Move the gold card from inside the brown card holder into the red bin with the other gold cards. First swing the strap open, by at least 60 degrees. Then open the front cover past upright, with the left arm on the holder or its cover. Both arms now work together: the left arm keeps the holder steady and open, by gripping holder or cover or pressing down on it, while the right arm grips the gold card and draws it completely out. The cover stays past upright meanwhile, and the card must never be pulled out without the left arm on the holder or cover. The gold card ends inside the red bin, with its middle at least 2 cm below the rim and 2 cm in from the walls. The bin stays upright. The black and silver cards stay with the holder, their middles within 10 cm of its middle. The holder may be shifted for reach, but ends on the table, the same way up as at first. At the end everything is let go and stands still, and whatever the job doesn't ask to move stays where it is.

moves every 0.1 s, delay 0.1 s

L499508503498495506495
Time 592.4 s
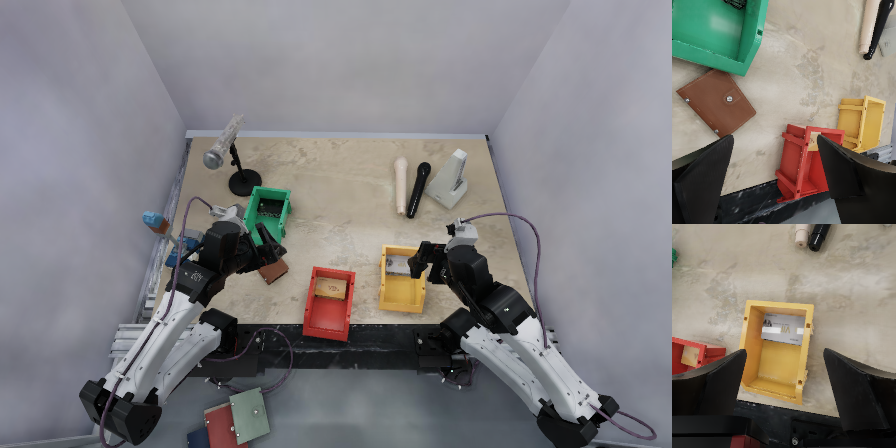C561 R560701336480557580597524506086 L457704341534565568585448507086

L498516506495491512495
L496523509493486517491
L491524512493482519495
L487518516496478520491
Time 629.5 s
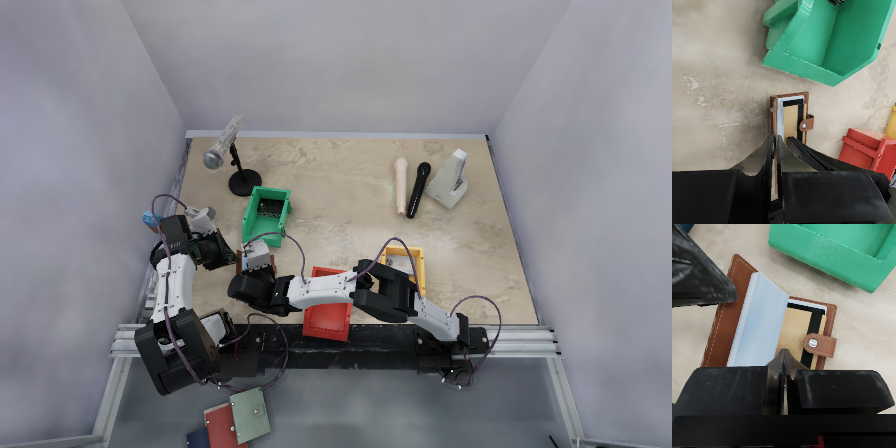C561 R443736338463556574592511537000 L429725346534577554587453512002

R499502488496496498500 L503503498
R499502489496496498500 L503503498
R499503489496496498500 L503503498
R499502489496496498500 L503503498
R499502489496496498500 L503502498
R499502489496496498500 L503503498
R499502489496496498500 L503503498
R499502489496496498500 L503503498
R499502489496496498500 L503503498
R499502489496496498500 L503502498
R500502487496495498500 L503503498
R500501485496495498500 L503503498
R500501484496495498500 L503503498
R500501483496495498500 L503502498
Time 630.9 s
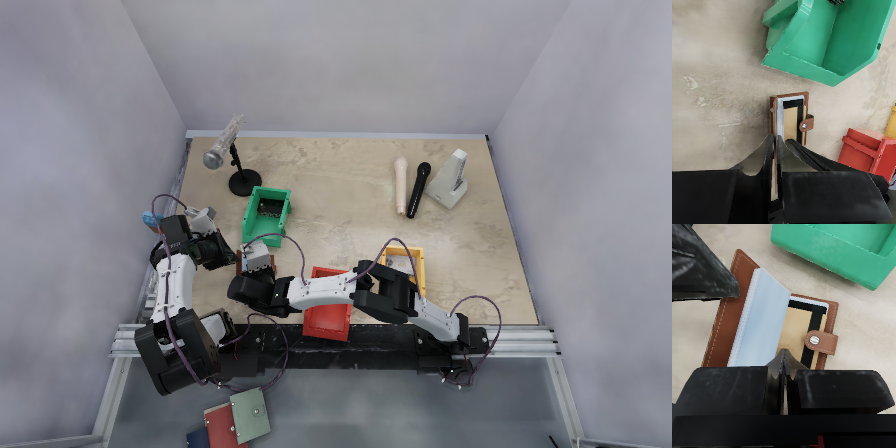C561 R443736337463556574592511538000 L429725346534577554587453512002

R501501483497495498500 L503503498
R501501484497495498500 L503503498
R501501484497495498500 L503502498
R501501486497496498500 L503503498
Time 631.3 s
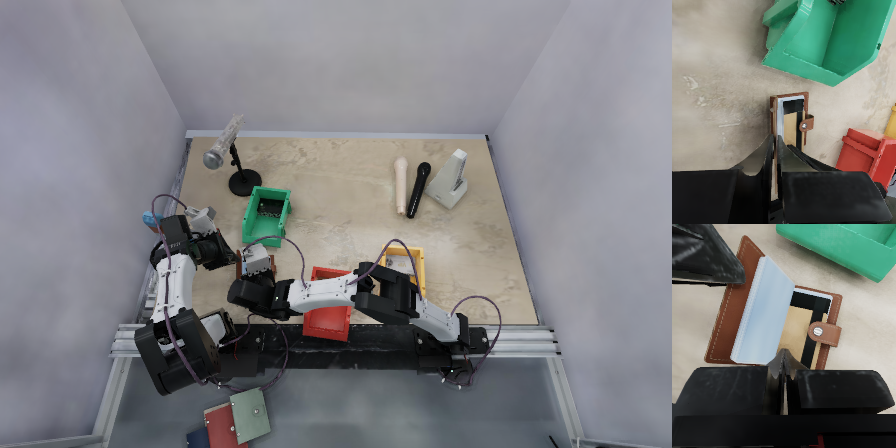C561 R444736335462557573591510540000 L429725346534577554587453512002

R501501486497496498500 L503503498
R501501486497496498500 L503503498
R501501484497495498500 L503503498
R501501484497495498500 L503503498
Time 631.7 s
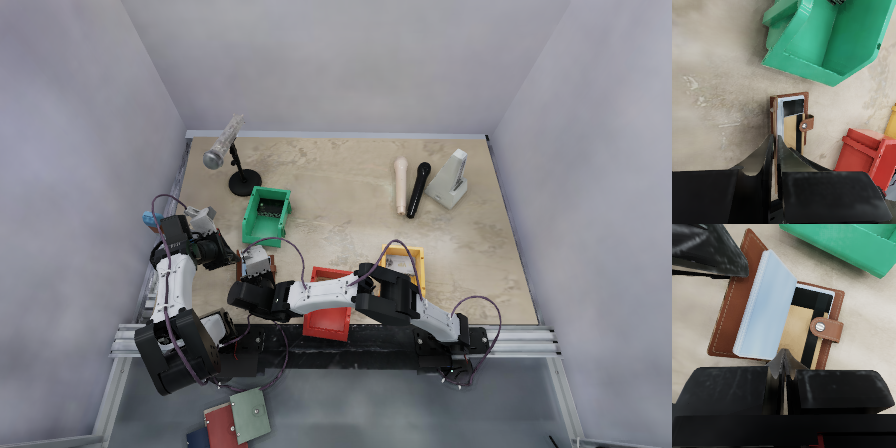C561 R444736333461557572591510541000 L429725346534577554587453512002

R501501486497496498500 L503503498
R501501489497497499500 L503502498
R501500491497497499500 L503503497
R501500492498497499500 L503503498
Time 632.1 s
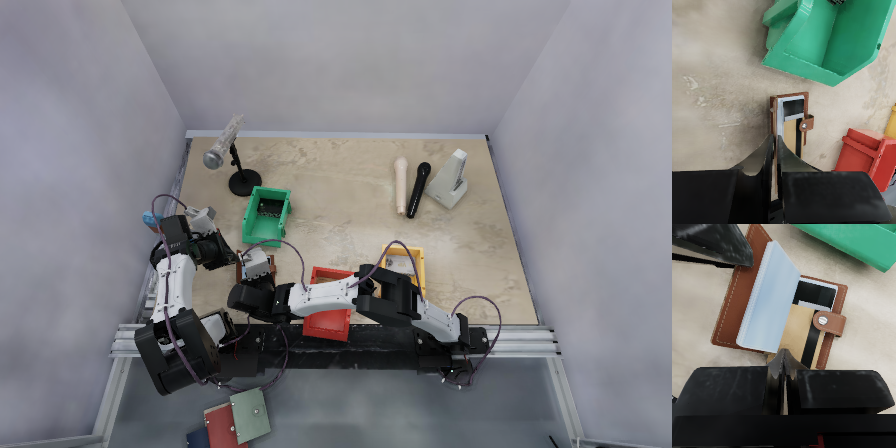C561 R444736331460558571590510542000 L429725346534577554587453512002

R500500492498497499500 L503503497
R500500493498497499500 L503502498
R500500494498498499500 L503503498
R500499496 L503503498
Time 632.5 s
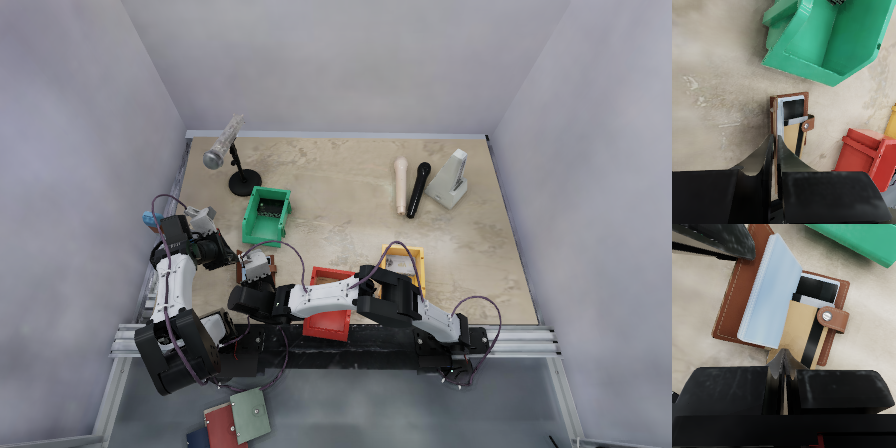C561 R444737330460559570590509543000 L429725346534577554587453512002

R500498499 L503503497
R500498500 L503503497
R500498501 L503503498
R500498501 L503503498
R500498501 L503502498
R500498501 L503502498
R500498501 L503503497
R500498501 L503503498
R500498501 L503503497
R500498501 L503502498
R500496498 L503503497
R500495496499498500500 L503502498
R500492496499498501500 L503503497
R499489497 L503502498
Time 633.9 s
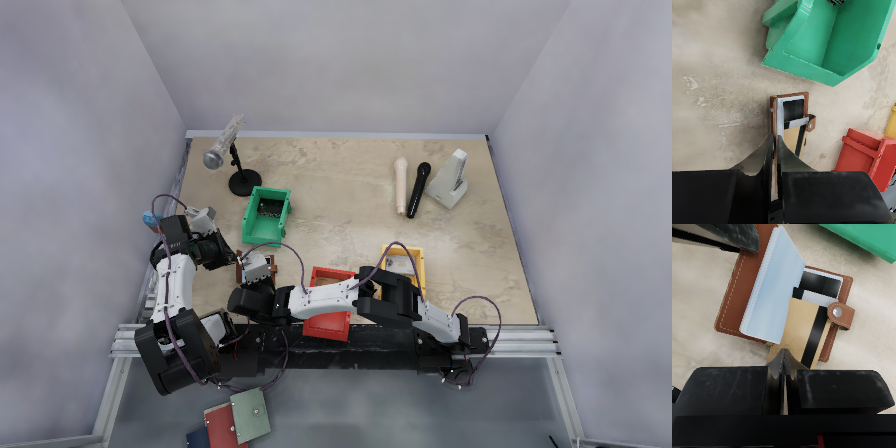C561 R444737328459559570589509544000 L429725346534577554587453512002

R498486499499499503500 L503503497
R497482502499500504500 L503503497
R497478503500500505500 L503503497
R497475503500501505500 L503503497
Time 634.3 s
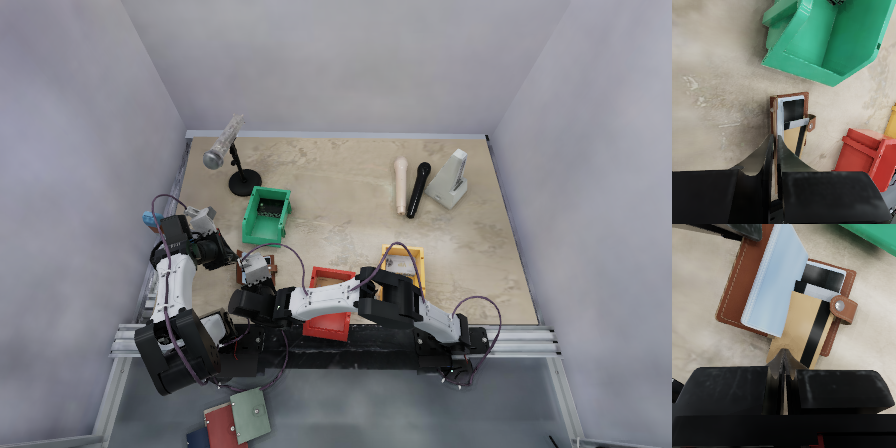C561 R445737327459561568588509546000 L429725346534577554587453512002

R499476502498499498520 L503503497
R501477501496498492520 L503503497
R499476504497499493518 L503503497
R498477507498500494532 L503503497
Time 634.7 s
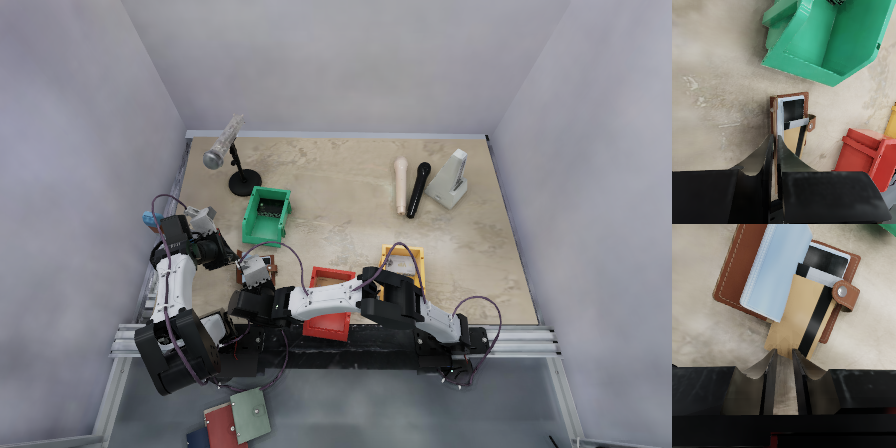C561 R448738323464570561587501550019 L429725346534577554587453512002

R493476509499500496530 L503503497
R490475511500501499522 L503503497
R487476514502502503532 L503503497
R486477516504503506531 L502503497
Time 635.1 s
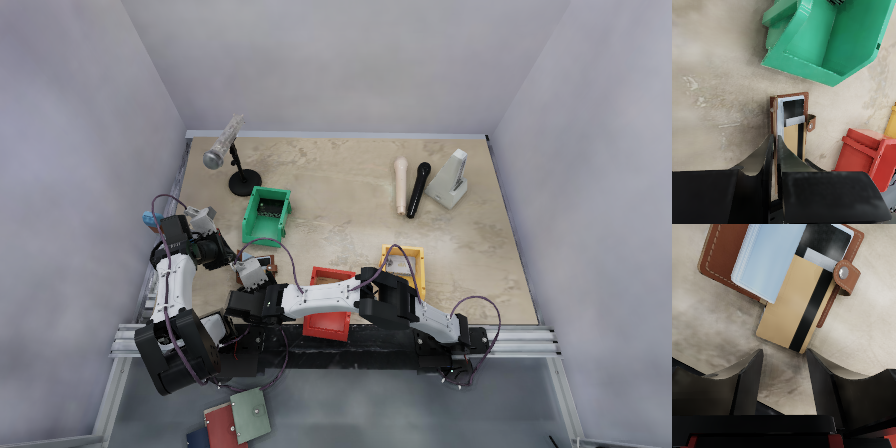C561 R451739321471577557585494552057 L429725346534577554587452512002

R483478518504503508522 L502503497
R482480519505503509500 L503503497
R481480519505503510500 L503503497
R481480518505503510500 L502503497
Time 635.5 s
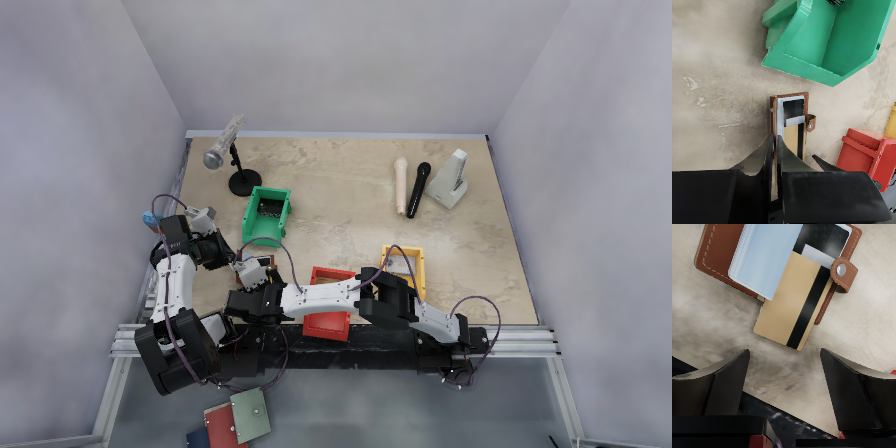C561 R451739321471577556585493552079 L429725346534577554587452512002

R481480518505503510500 L502503497
R481480518505503510500 L502503497
R481480519505503510500 L502503497
R481481516505502510500 L502503497
R482481515504502509500 L502503497
R484481514504503509500 L502503497
R487482511503503507500 L502503497
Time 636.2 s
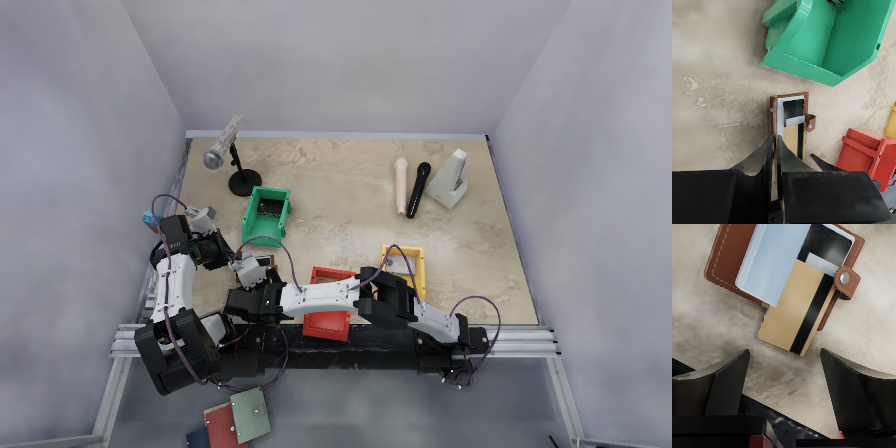C561 R449738322469576557585495553079 L429725346534577554587452512002

R492486507503502505500 L502503497
R496492503502501503500 L502502497
R500497500 L502503497
R502498499 L502503497
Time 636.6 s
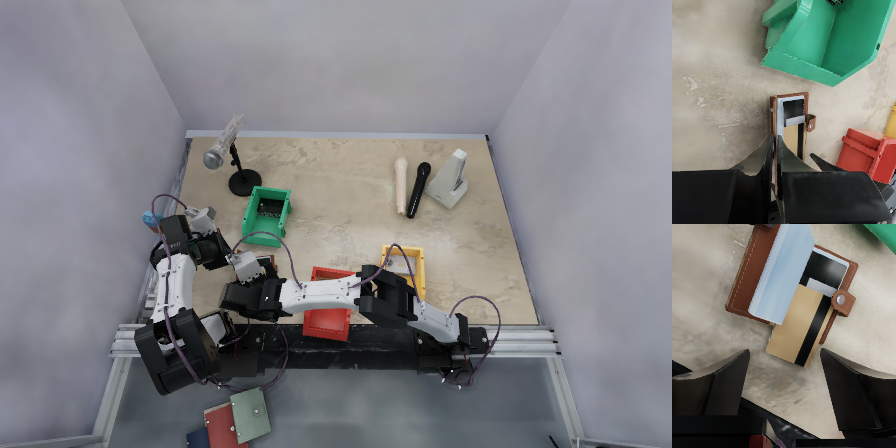C561 R446735325466573560586498551079 L429725346534577554587452512002

R503499498 L502503497
R503500498 L502503497
R503500498 L502503497
R503500498 L502503497
R503500498 L502503497
R502499498 L502503497
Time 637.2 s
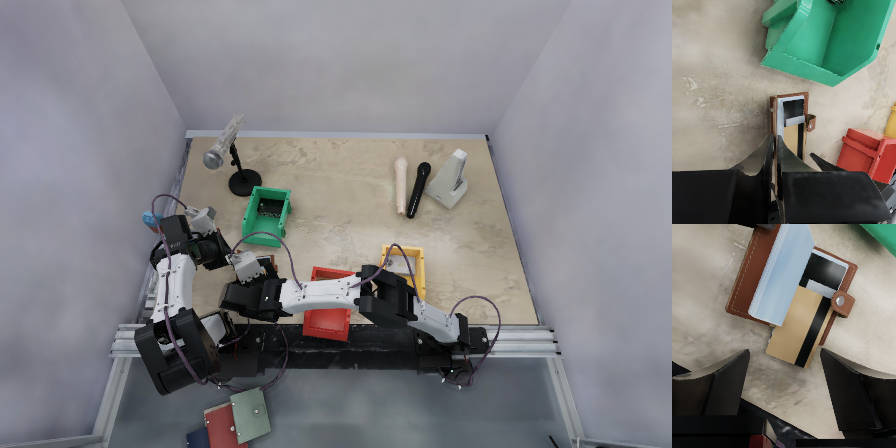C561 R446735325467573560586498551079 L429725346534577554587452512002

R501497499 L502502497
R500496499 L502502497
R500496500 L502503497
R500496500 L502503497
R500496500 L502502497
R500499500 L502502497
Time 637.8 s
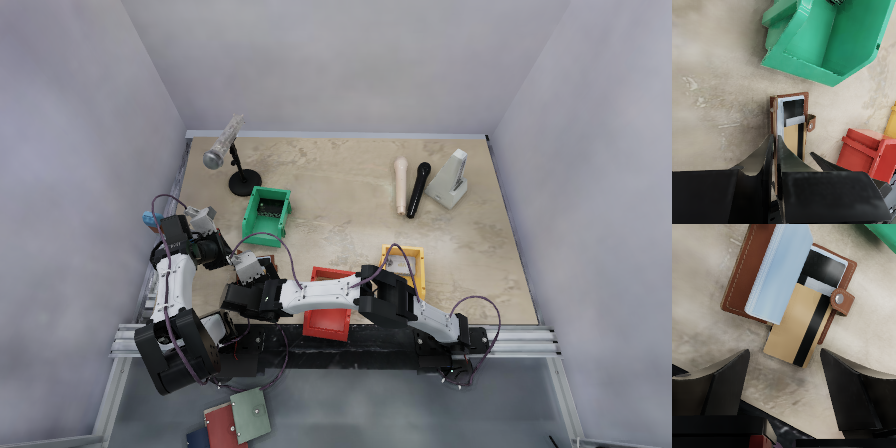C561 R446735325467573560586498551079 L429725346534577554587452512002

R500503501500501500500 L502502497
R500506501 L502502497
R500509502 L502502497
R500512502500502500500 L502502497
R500513502 L502502497
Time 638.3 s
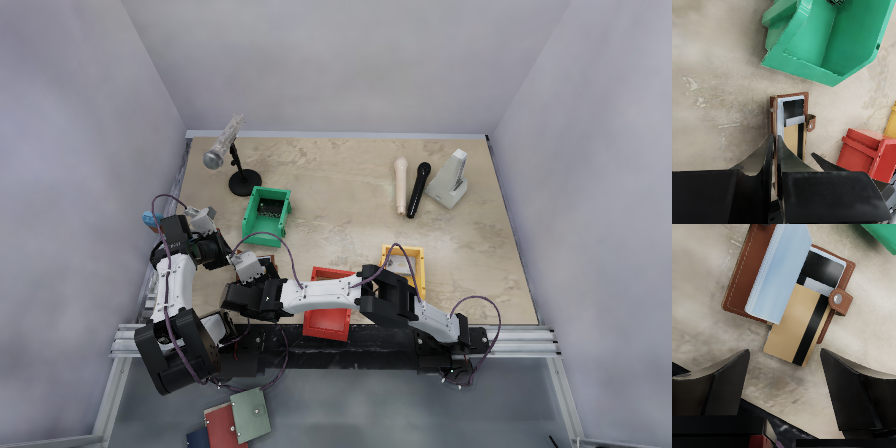C561 R447735325467573560586498551079 L429725346535577554587452512002

R499511502 L502503497
R499510502 L502502497
R499510502 L502502497
R499510502 L502502497
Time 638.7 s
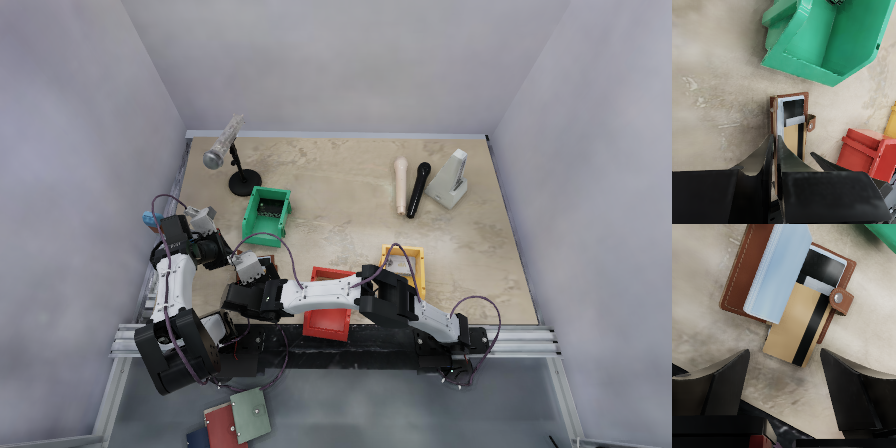C561 R447735325467573560586498550079 L429725346535577554587452512002

R500510502 L502503497
R500510502 L502503497
R501510501 L502502497
R502511501 L502502497
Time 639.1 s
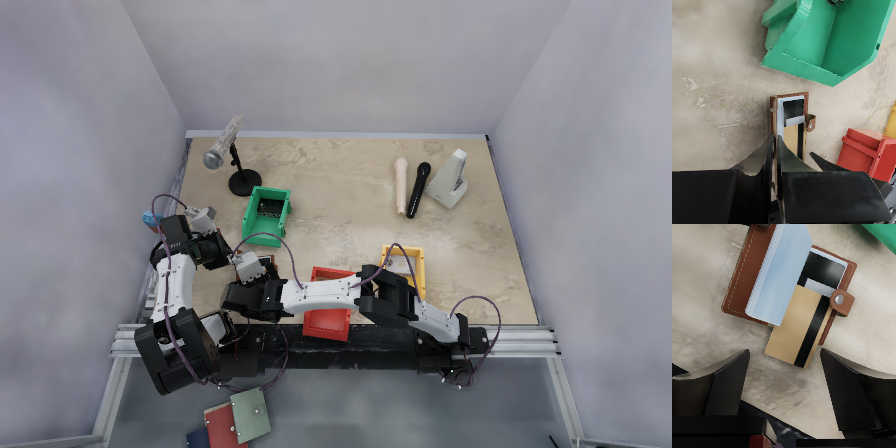C561 R446735325466572561587499549079 L429725346535577554587452512002

R502510501 L502502497
R501506501 L502502497
L502503497
L502503497
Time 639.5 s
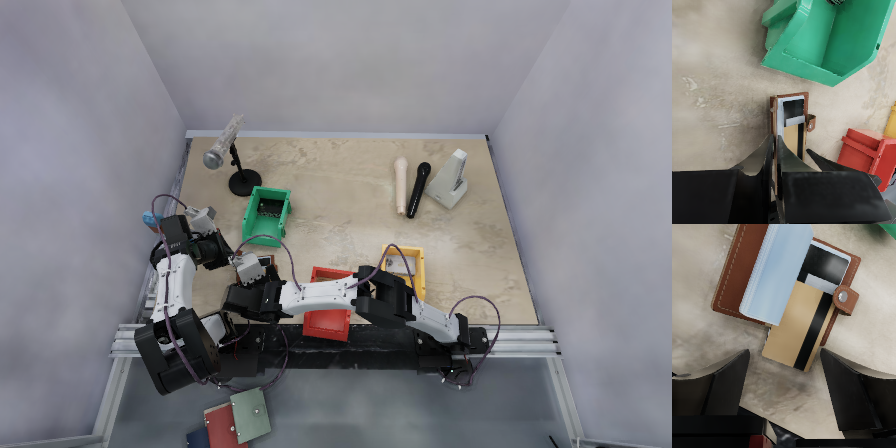C561 R446738325468573561587498549079 L429725346535577554587452512002

R500498501 L502503497
R500498501 L502502497
R500498500 L502502497
R500498500 L502502497
R500498500 L502503497
R500498500 L502503497
L502502497
L502502497
R501498501500500500493 L502502497
R502497503500500500493 L502502497
R502497503500500500491 L502502497
R502497502500500500495 L502502497
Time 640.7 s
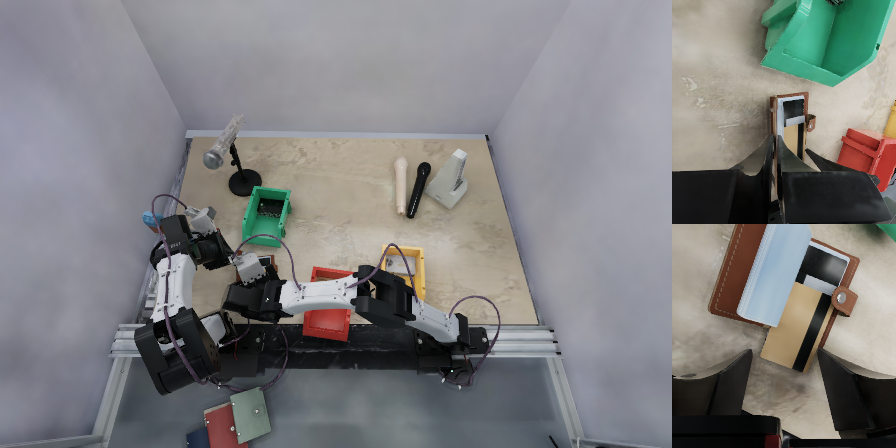C561 R447738326468573561587498549072 L429725346535577554587452512002

R501497501 L502502497
R501497499 L502502497
R501497499 L502502497
R501497499 L502502497
R500497499 L502502497
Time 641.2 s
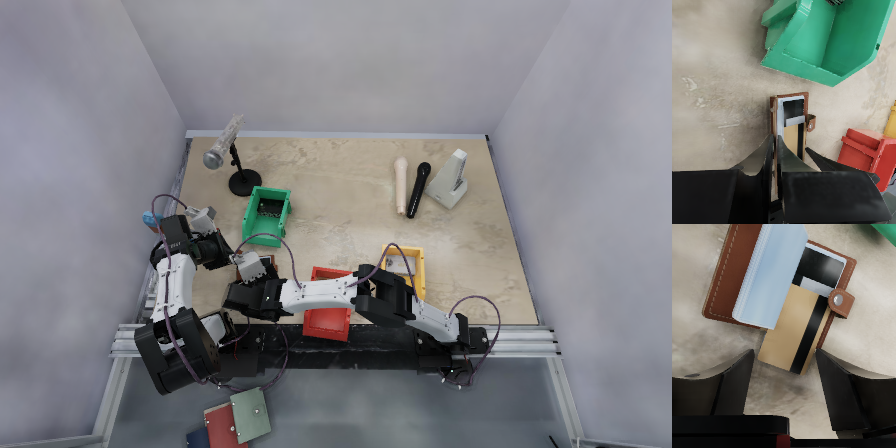C561 R447739326469573561588497548069 L429725346535577554587452512002

R499496499 L502502497
R499495499 L502502497
R499495499 L502502497
R499495499 L502502497
R499496499 L502502497
R499496499 L502502497
R499496499 L502502497
R498496500 L502502497
R498497500 L502502497
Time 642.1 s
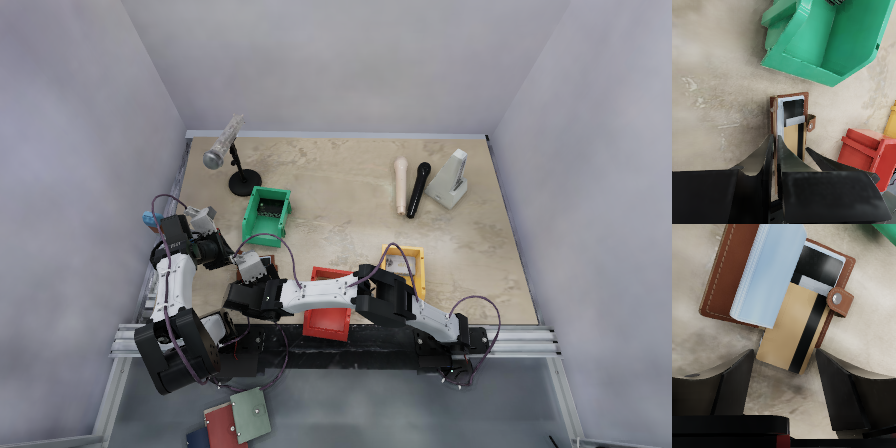C561 R447738326468573561588497548069 L429725346535577554587452512002

R499498499 L502502497
L502502497
L502502497
R499499502 L502502497
R499498504 L502502497
R498498504 L502502497
R498498503 L502502497
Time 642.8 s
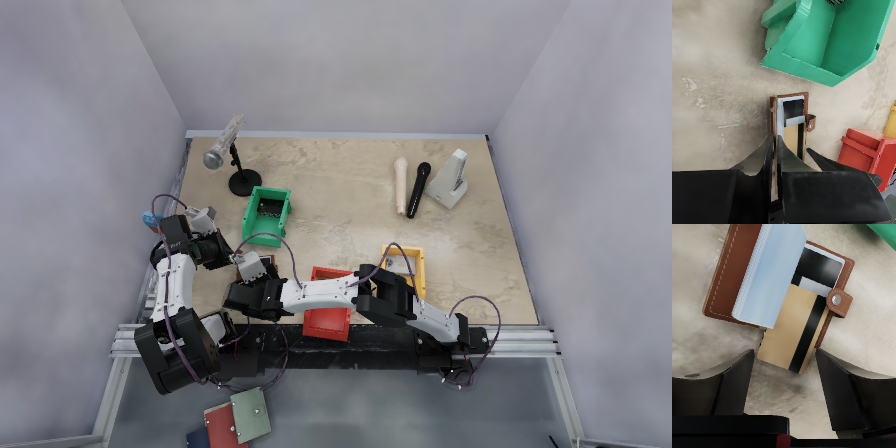C561 R447738327468573561587497549069 L429725346535577554587452512002

R498498503 L502502497
R498498503 L502502497
R498498503 L502502497
R498498503 L502502497
R498498503 L502502497
R498498502 L502502497
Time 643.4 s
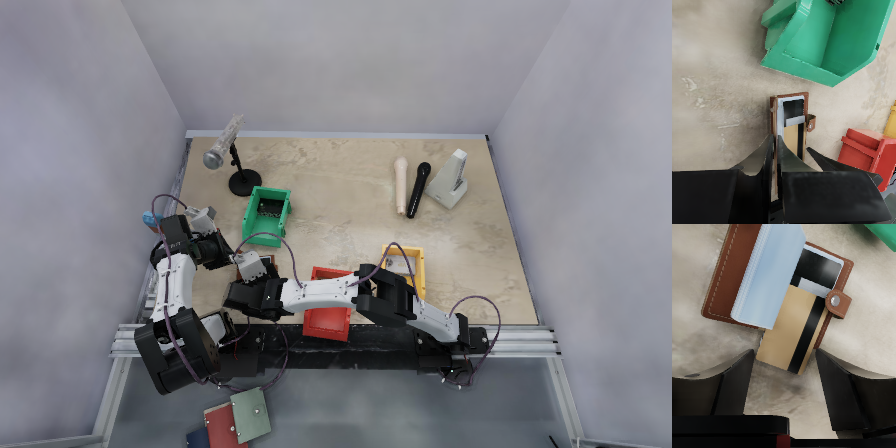C561 R447738327469573561587497549069 L429725346535577554587452512002

R497498501 L502502497
R497498499 L502502497
R497499499 L502502497
L502502497
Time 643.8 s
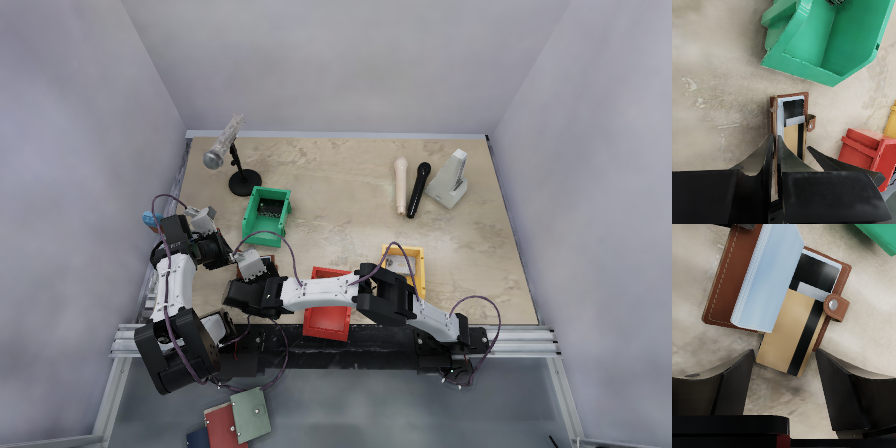C561 R447737328468572561588498548069 L429725346535577554587452512002

R500502499 L502502497
R500502499 L502502497
L502502497
L502502497
L502502497
L502502497
R501502499 L502502497
R501504499 L502502497
R501503499 L502502497
R502504499 L502502497
R501504499 L502502497
R501503499 L502502497
R502504499 L502502497
R502504499500500500494 L501502497
R502504499500500500494 L502502497
R503504499500500499488 L502502497
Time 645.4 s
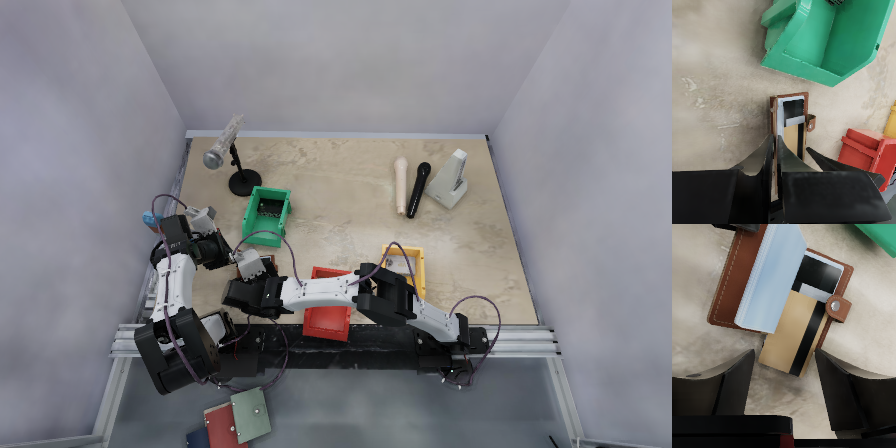C561 R446737328467572561587499548065 L430725346535577554587452512002

R503504499500500499488 L501502497
R503503499500500499488 L502502497
R503502499500500499488 L502502497
R503502499500500499494 L502502497
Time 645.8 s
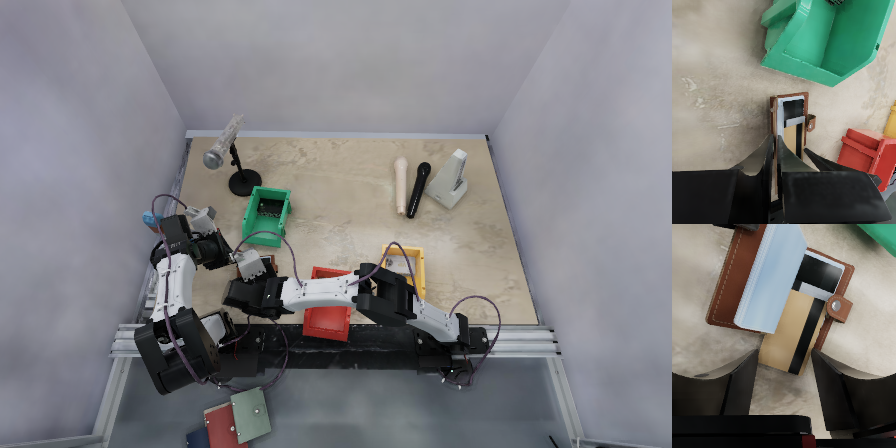C561 R447737328467572561587499548059 L430725346535577554587452512002

R503502499500500499494 L501502497
R502502500500500499494 L501502497
R503502500500500499504 L502502497
R503500497 L501502497
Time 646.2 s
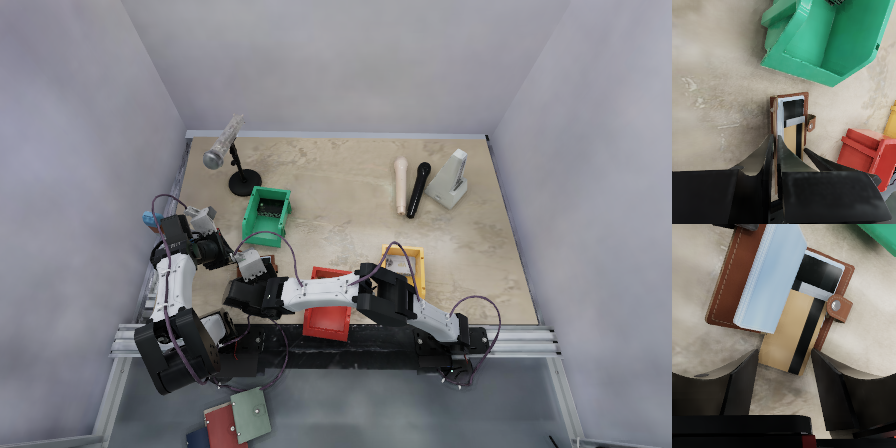C561 R447737328467572561587499548059 L430725346535577554587452512002

R503498494 L502502497
R504498488 L502502497
R505497485 L502502497
R506496480 L501502497
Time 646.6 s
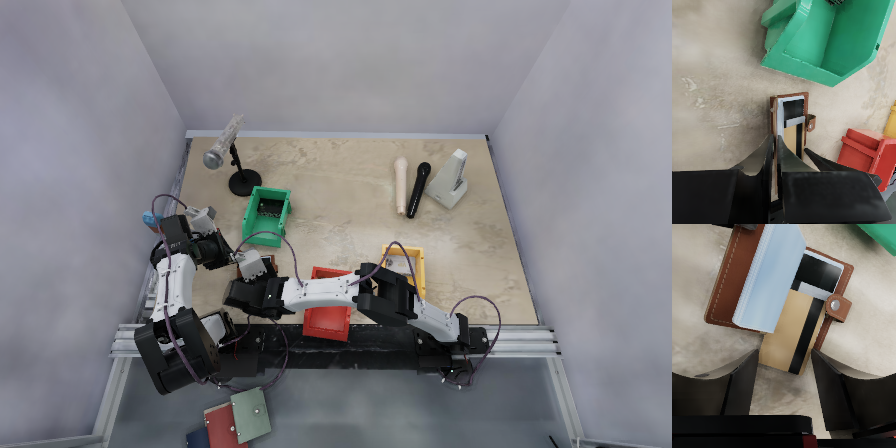C561 R447737327467572561587499548058 L430725346535577554587452512002

R506495476 L501502497
R509492475 L502502497
R511489477499501500504 L502502497
R513481483 L502502497
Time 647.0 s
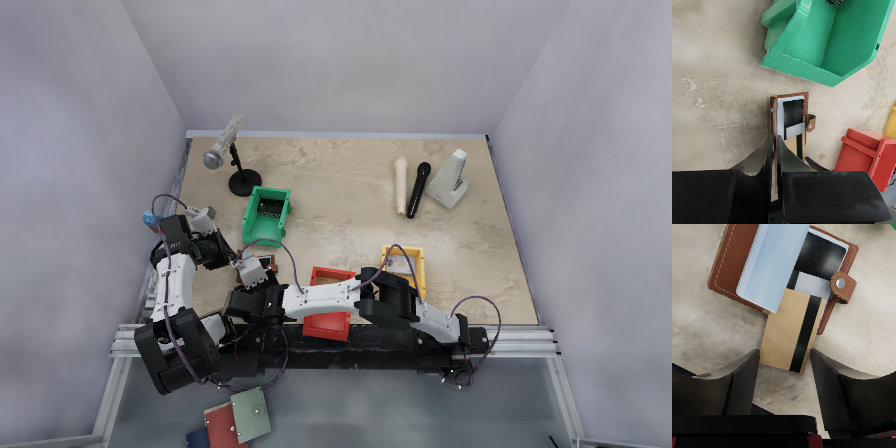C561 R449738322468573561587497550056 L430725346535577554587452512002

R513474489 L502502497
R512465495501502502500 L501502497
R511460497 L502502497
R507469497 L502502497
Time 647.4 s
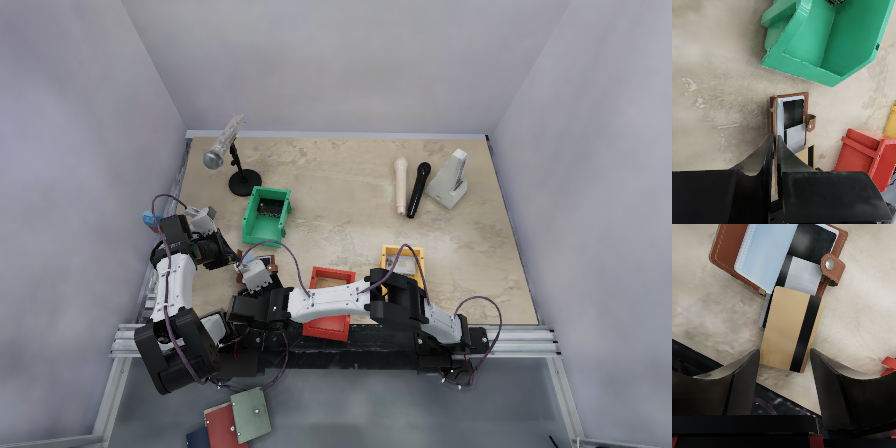C561 R453731319468573560587498550056 L430725346535577554587452512002

R505480497 L502502497
R502490498 L501502497
R501493498 L502502497
R499493499 L502502497
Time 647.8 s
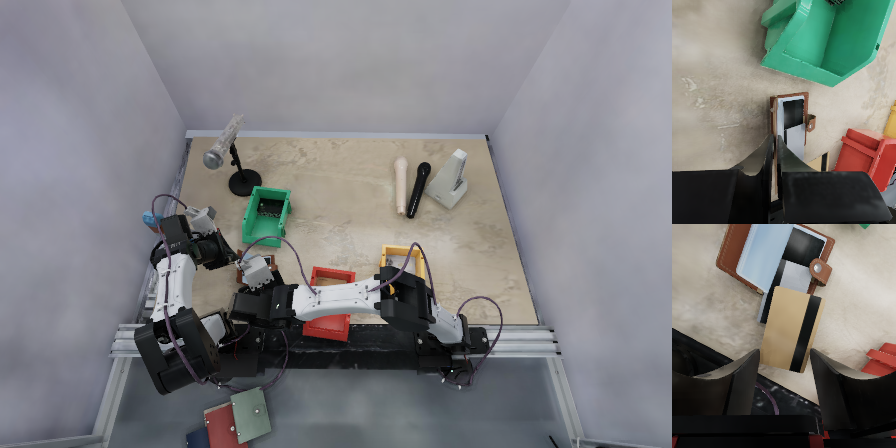C561 R455728318468574560587497550056 L430725346535577554587452512002

R499493499 L502502497
R498492499 L502502497
R497492500 L502502497
R497492501 L502502497
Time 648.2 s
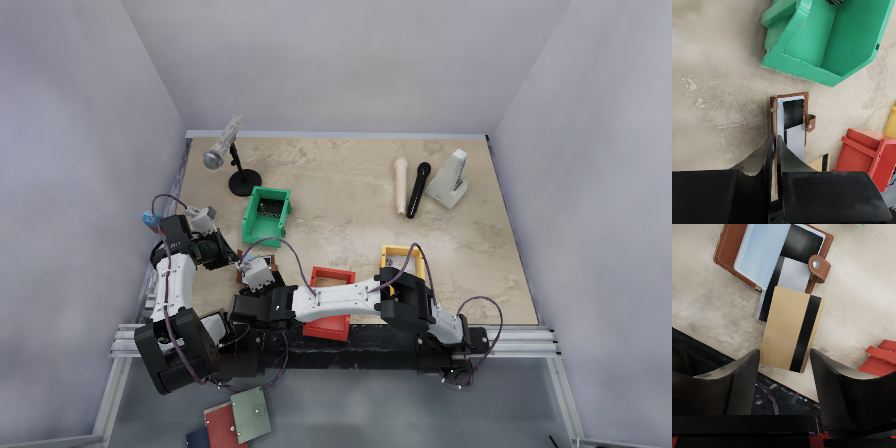C561 R455728317469574560587496549056 L430725346535577554587452512002

R496493502 L502502497
R497496502 L502502497
R498497501 L502502497
L502502497
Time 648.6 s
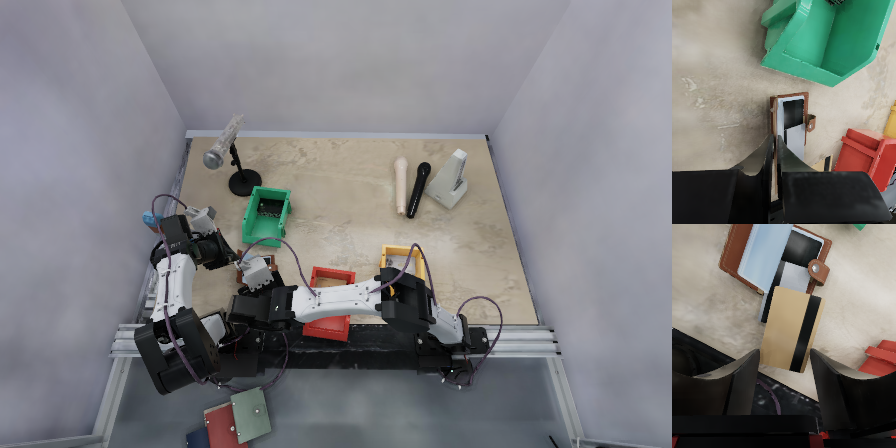C561 R455726318468572561587497548056 L430725346535577554587452512002

L502502497
L501502497
L502502497
R504485501499501500500 L502502497
R508470501499502500500 L501502497
R519462499497507500500 L501502497
R530461496496511500500 L502502497
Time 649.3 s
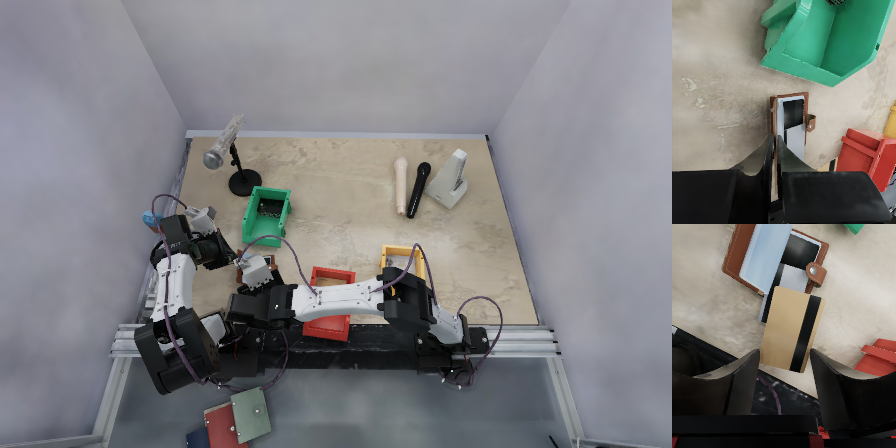C561 R455722318469573561588498548056 L430725346535577554587452512002

R543474493494516498500 L502502497
R552488490493519495500 L502502497
R546500490494517494500 L502502497
R548506489494517493500 L502502497
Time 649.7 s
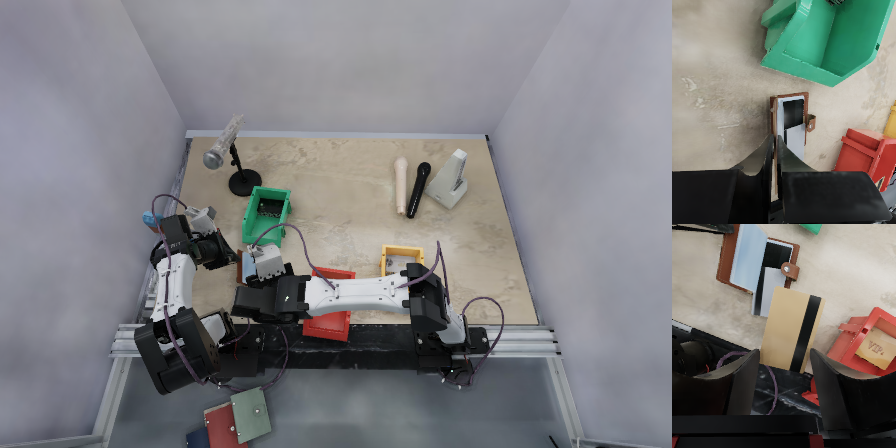C561 R464710316474575561594503535056 L430725346535577554587452512002

R552507490494518493500 L502502497
R548509492495516493500 L502502497
R551508492494517493500 L501502497
R549508491494516494500 L502502497
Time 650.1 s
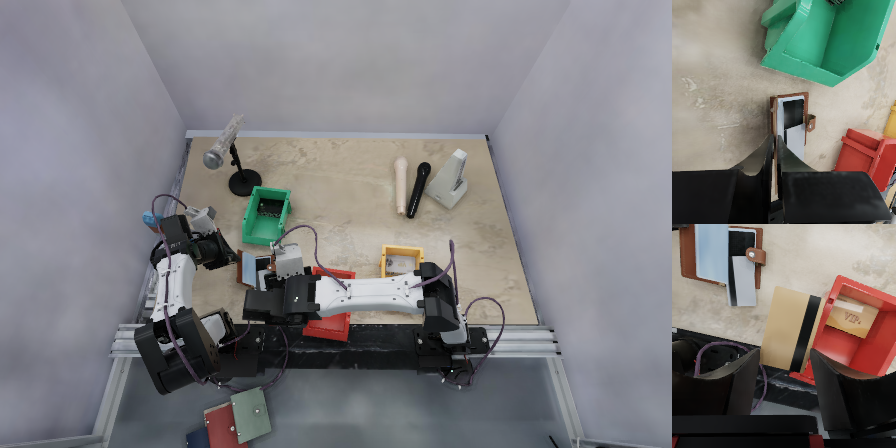C561 R475707314485578561598504518056 L430725346535577554587452512002

R548511490494516493500 L502502497
R538512491495511493500 L502502497
R533512490494510493500 L502502497
R530514490494508492500 L502502497
